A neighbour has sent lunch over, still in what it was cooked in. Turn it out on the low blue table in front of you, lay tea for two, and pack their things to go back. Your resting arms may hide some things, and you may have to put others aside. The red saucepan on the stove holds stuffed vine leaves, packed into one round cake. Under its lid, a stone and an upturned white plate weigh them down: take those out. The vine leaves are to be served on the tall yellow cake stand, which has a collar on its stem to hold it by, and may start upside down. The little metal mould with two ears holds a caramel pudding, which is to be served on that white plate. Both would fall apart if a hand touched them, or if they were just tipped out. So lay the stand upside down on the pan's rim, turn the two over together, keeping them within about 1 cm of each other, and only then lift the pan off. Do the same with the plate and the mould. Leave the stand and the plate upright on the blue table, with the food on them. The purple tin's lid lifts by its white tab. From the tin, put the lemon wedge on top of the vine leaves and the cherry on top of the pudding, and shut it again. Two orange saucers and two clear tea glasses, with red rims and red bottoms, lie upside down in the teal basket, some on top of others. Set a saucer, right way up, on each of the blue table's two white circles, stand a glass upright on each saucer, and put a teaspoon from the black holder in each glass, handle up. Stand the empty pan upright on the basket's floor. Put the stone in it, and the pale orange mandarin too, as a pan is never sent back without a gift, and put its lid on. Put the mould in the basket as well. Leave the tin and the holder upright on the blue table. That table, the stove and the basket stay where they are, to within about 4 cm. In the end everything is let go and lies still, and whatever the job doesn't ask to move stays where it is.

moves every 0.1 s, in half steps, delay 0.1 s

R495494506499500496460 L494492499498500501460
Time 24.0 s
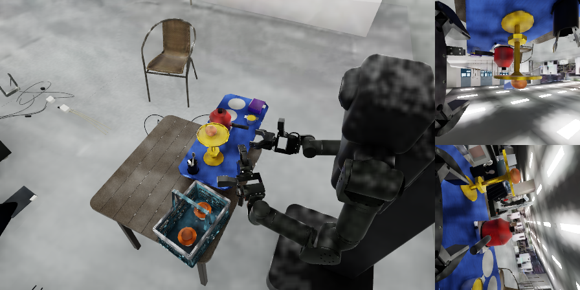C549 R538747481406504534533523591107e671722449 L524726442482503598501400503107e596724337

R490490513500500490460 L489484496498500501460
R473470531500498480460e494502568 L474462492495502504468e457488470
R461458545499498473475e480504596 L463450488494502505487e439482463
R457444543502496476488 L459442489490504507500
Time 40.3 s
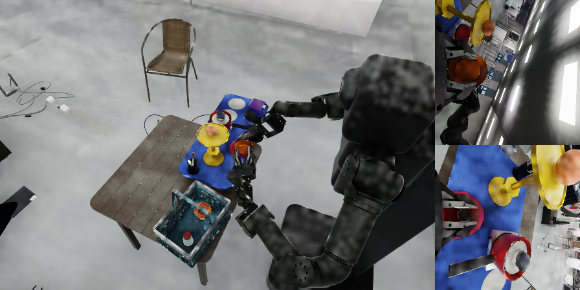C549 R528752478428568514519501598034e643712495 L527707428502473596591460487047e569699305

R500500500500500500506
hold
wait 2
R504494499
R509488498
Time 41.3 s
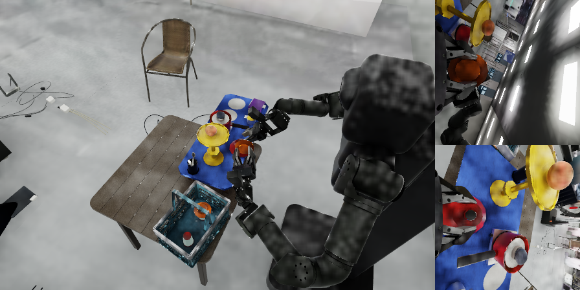C549 R534745476428568514520500598047e646712496 L527707428502473596591460487047e569699305

R525466486491500502540
R513478487482500503540
R510486490480502503540
R510486490480502503531
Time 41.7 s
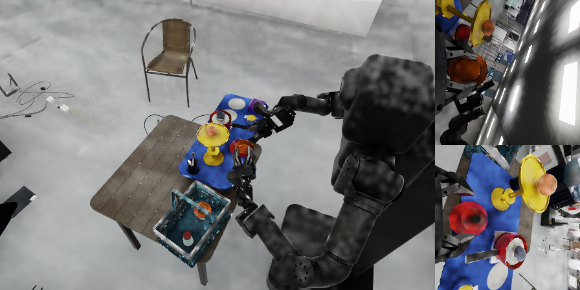C549 R537739473427568508520510598088e650712497 L527707428502473596591460487047e569699305

R508482481471502505519
R507478477464502505509
R508478474462502506500
R508476474462502506500
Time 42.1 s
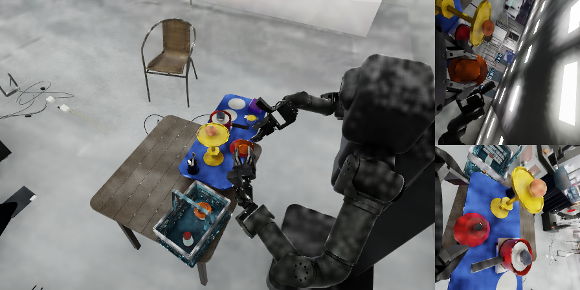C549 R539735469424565493520533592107e654713495 L527707428502473596591460487047e569699305

R508476471462502506500
R507476472462504506500
R507478472461504505500
R508478474460502508500
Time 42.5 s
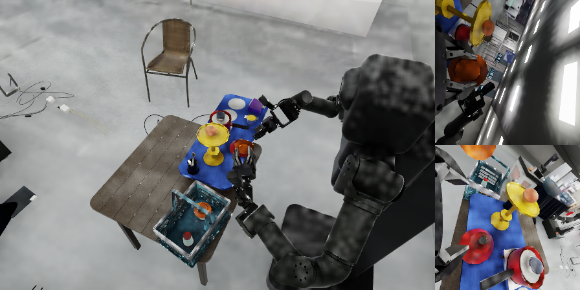C549 R540730462422558477519557580107e659714491 L527707428502473596591460487047e569699305

R508478474460502508500
R508480474461504505500
R508478474461504505500
R508476474461502505500
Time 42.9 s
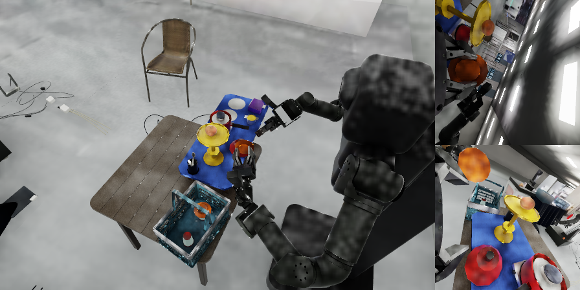C549 R541725456418545464516578560107e663716486 L527707428502473596591460487047e569699305

R508478474462502506500
R506478475462502506500
R508478474461502505500
R506478475461504505500
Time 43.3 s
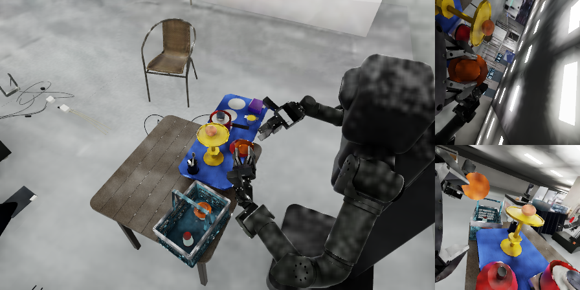C549 R543719451416530454513592537107e667718480 L527707428502473596591460487047e569699305

R508478474461504505500
R508478474459502506500
R504482479466502505500
R502488486472502503500
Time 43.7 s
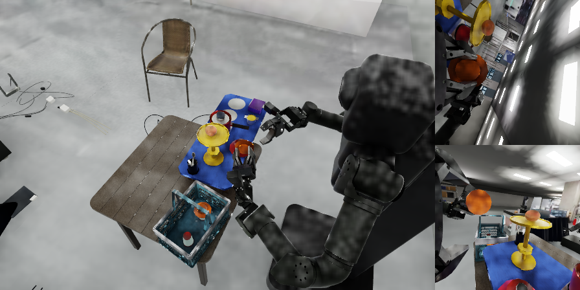C549 R544715446415514450509599512107e670720473 L527707428502473596591460487047e569699305

R502488486472502503500e512498496
R502490486472502503500e513496500
R499494478480500503500
R491492474484500502500
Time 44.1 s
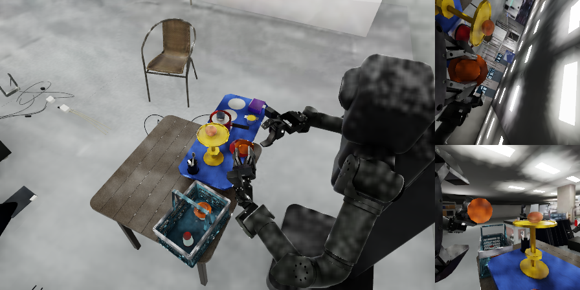C549 R544712443414503449506600495107e671720471 L527707428502473596591460487047e569699305

R485490477488500501500
R483490481493500500500e487502510
R482492486e487498520
R486496485
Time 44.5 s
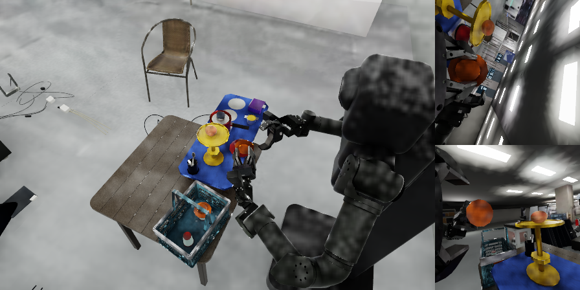C549 R541711439414500450506599490107e669721470 L527707428502473596591460487047e569699305

R491496492
R491498494
R488498491
R488498491e491498514
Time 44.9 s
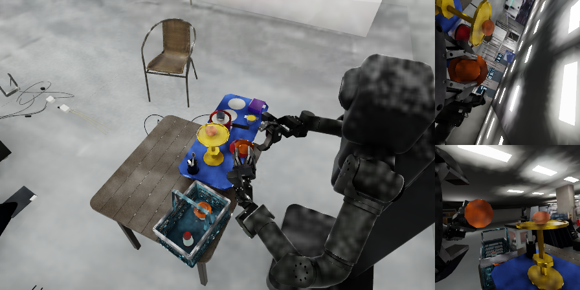C549 R539710437414500449506599490107e667721472 L527707428502473596591460487047e569699305

R488498491e490498520
R488500491
R491498492
R494498499
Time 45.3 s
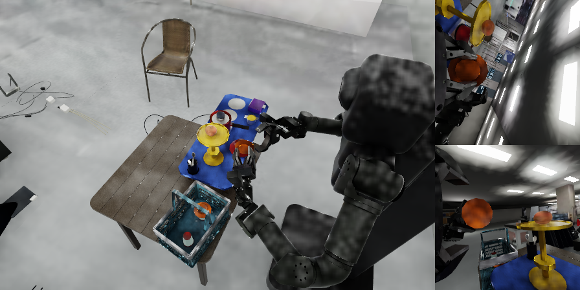C549 R537710436414500449506599490107e666721473 L527707428502473596591460487047e569699305

hold
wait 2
R492498496
R488498494
R477496487
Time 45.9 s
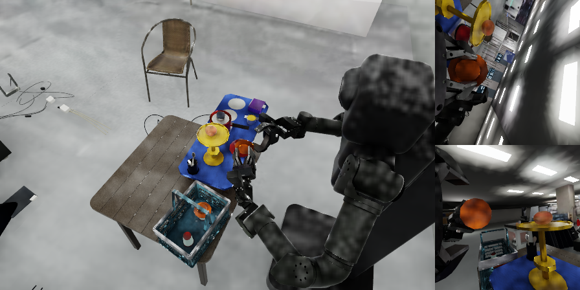C549 R535710435414500449506599489107e663721473 L527707428502473596591460487047e569699305

R468498481
R467494480e467502510
R471496485e471500517
R477498487
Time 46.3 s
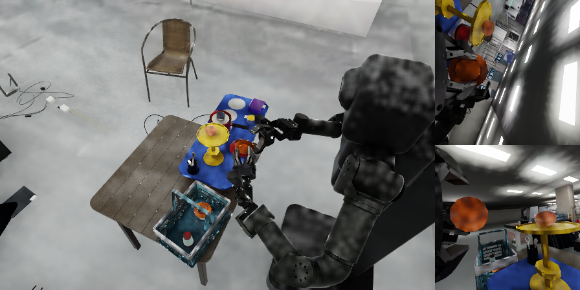C549 R530710433414500450506599489107e659722472 L527707428502473596591460487047e569699305

R480498487
R482496489
R484498489
R490500493e489496518
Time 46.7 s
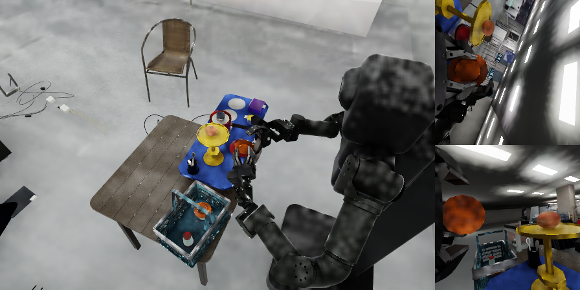C549 R526709430414500449506599489107e654722474 L527707428502473596591460487047e569699305

R490500493e490494523
R490500493
R491498492
R491498494
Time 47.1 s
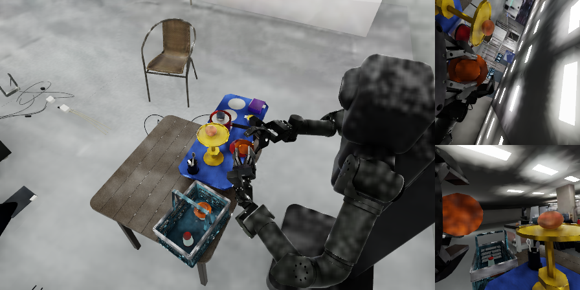C549 R524709429414500449506599490107e652722475 L527707428502473596591460487047e569699305

R492498493
R495500496501500502460e494496512
R499500498501500502460e497496512
R500502500502500499460
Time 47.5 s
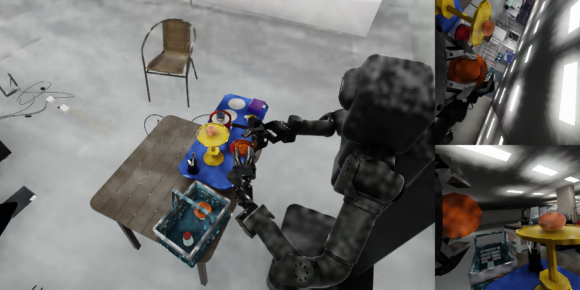C549 R523709429414500449506599490081e651722476 L527707428502473596591460487047e569699305

R502500499500500500460
R502500499500500500460
R502500499500500500460
hold
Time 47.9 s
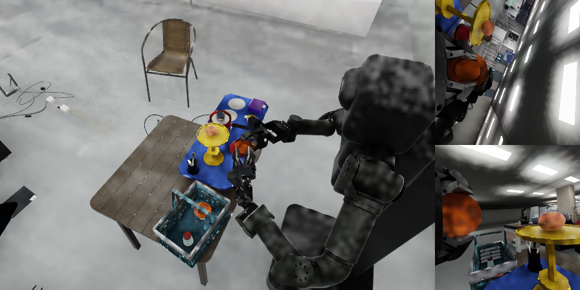C549 R523709429414500450506599490081e651722476 L527707428502473596591460487047e569699305

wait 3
L500502500500500500530
L500502500500500500530
L500500500500500500526
L500500500500500500509
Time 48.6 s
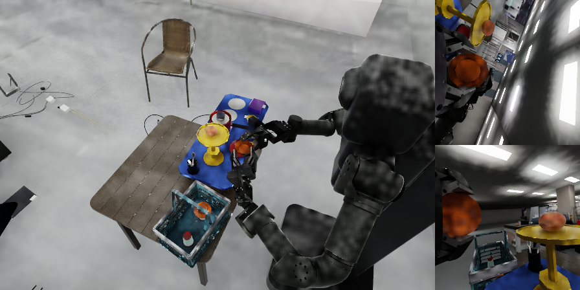C549 R523709428414500449506599490081e651722476 L527707428502473596591461487074e569699305

hold
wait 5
L501502494
L500502490
R499502508502500499490 L499508473
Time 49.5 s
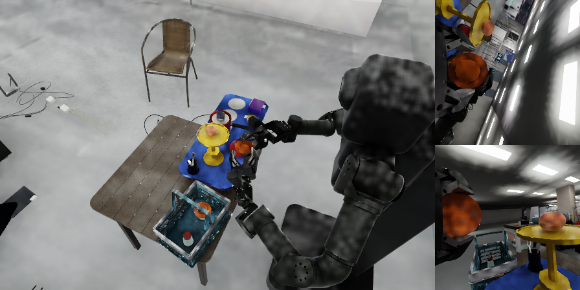C549 R523709428414500449506599490081e651721477 L527707427502473596591461487075e569699304

R499506518504500499490 L500512460
R499512538512502496490 L494520452
R500514556518504494490 L488526448
R500514566521504494490 L479534456486494498491
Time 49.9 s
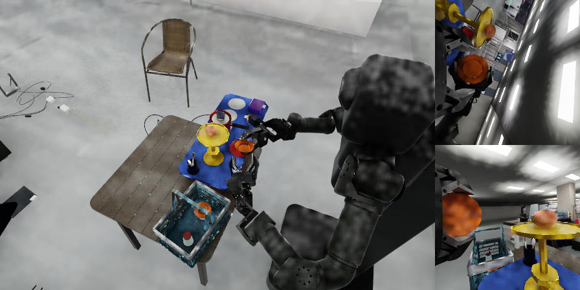C549 R523712433414505450509600496081e652720480 L527709420503473596591461486075e570696301

R499516568521504494490 L472538466475488497491
R499518571521504491490 L466538475468486497493
R499518571521506491490 L462540484465486497500
R499516571522506493490 L459538489465486497500
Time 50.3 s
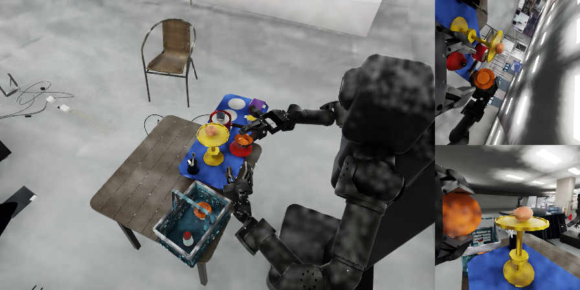C549 R524716447413518454515598510081e653717488 L520718414494491599590457502067e569690296

R501518570522504493490 L457536490465486497500
R499518571522504493490 L458536492465486497500
R497518572522504493490 L456536491466486498500
R499518571522504493490 L456534491466486498500
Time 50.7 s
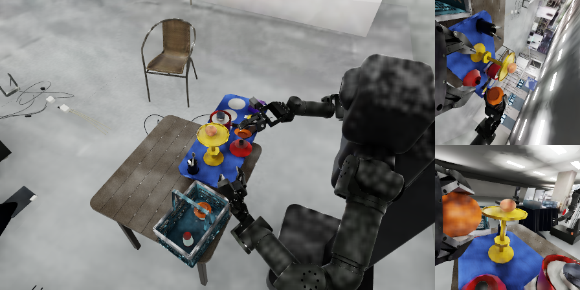C549 R524721462413531461521594526081e654711497 L510728412482520596587458525067e566684294

R499518574522504493490 L456534491466486498500
R499518571522504493490 L457534493466486498500
R499518574522506493490 L456536496468486497500
R499518571522504493490 L458536497468486497500
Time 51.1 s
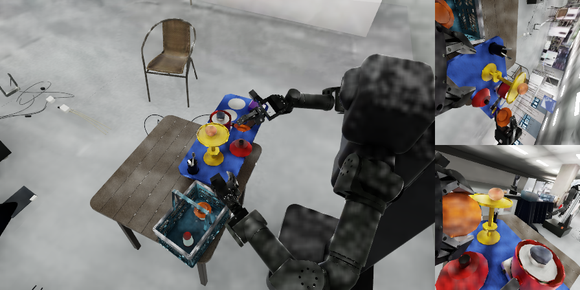C549 R524726477414541469527588539081e654707503 L501737410473544585582465545067e562682296

R499518571522504493490 L456536496468486497500
R499518574522504493490 L458536492468486497500
R500518573521504491490 L459540489468486497500
R499518571521506491490 L463542485468486497500
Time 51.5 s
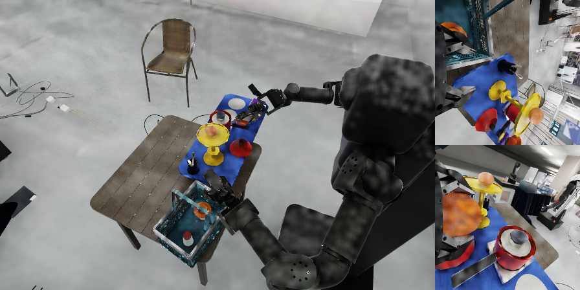C549 R525730489416549476533580550081e653703507 L494745407466562571577475559067e558684301

R499518568522504493490 L468542481469488496500
R499520568522504493490 L474536482475490497500
R499518571521504491490 L477532483478490497500
R501518570521504491490 L483530485480492497500
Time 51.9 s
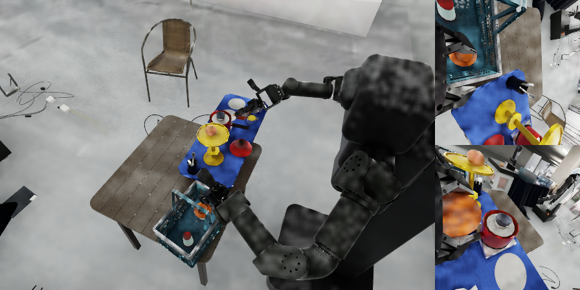C549 R525735503419557487539569561081e652699511 L487753402462576553570487570067e553687308

R499518571522504493490 L487526487484494499500e494516525
R499518568522504493490 L490522490489494498500e497516520
R499518568521504491490 L492518489490494497500
R501518570521504491490 L493518490490496497500
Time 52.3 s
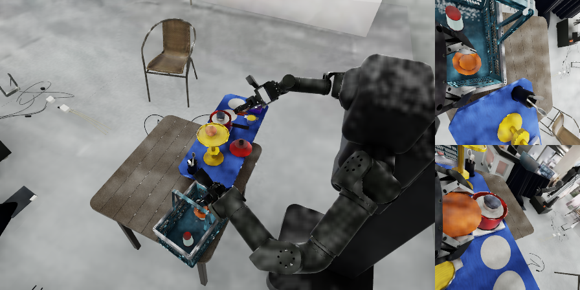C549 R526740519423563500545555570081e649695514 L485759399461582541566494575067e552689312

R499516571522504493490 L491514492490496500500
R498516570522504493490 L494516492490496500500
R499518568521504491490 L494516492490496497500
R499518568520504493490 L495514494492498499500
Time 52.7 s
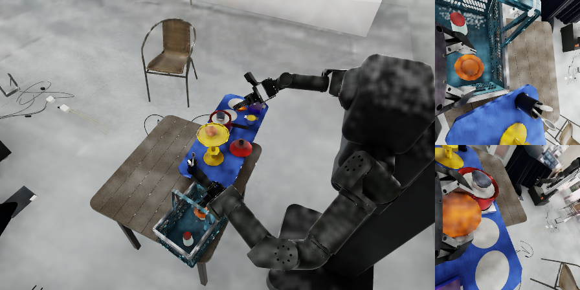C549 R526744532426567511550542576081e647693516 L483761397460585535564499577067e551690315

R499516568520504493490 L495512494493498498500
R499518568521504491490 L499508496
R498518567522504493490
R496518564521502494490
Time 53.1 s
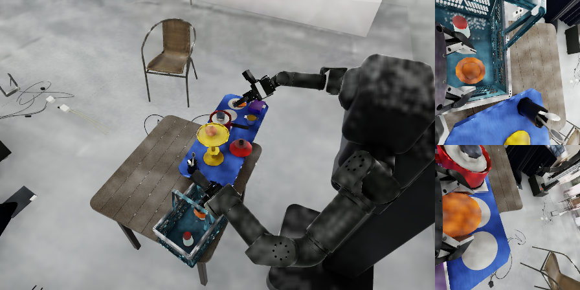C549 R527748547431568524554527580081e643691517 L482763396461586531563501577067e550690317

R496518564520502493490
R496516564521504491490
R495516559522504493490
R495516546518504494490
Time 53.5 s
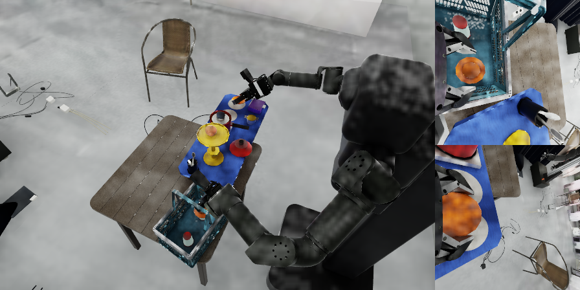C549 R528752563436567538558509581081e637690516 L482763396461587531563501577067e550690317

R496518538514502495490
R493518528509502498490
R494522522504502499490
R496522511
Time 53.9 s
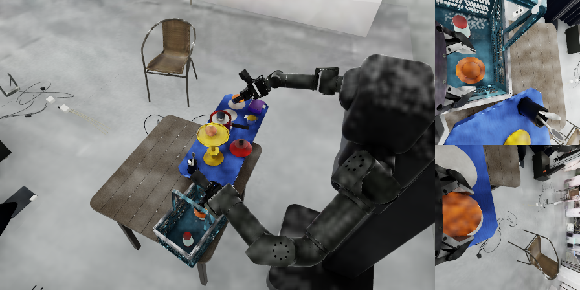C549 R528756569439566543559502581081e633690515 L482763396461587531563501577067e550690317

R495518506
R494518502
R493516498
R495510496
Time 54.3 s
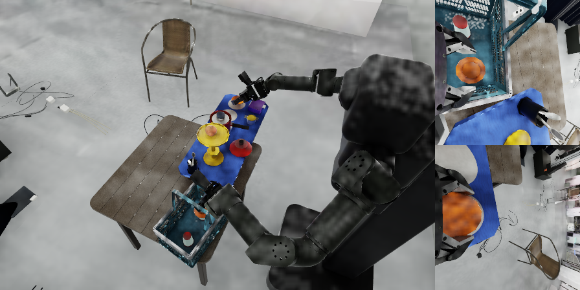C549 R528760571439566544559502580081e631691514 L482763396461587531563501577067e550690317

R495508496
R494510499
R495510496
R495510496
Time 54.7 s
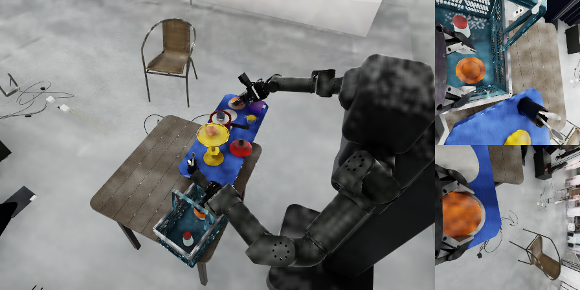C549 R528763571439566544559502580081e630692513 L482763396461587531563501577067e550690317

R495512496
R495508496
R493502498
R493496498
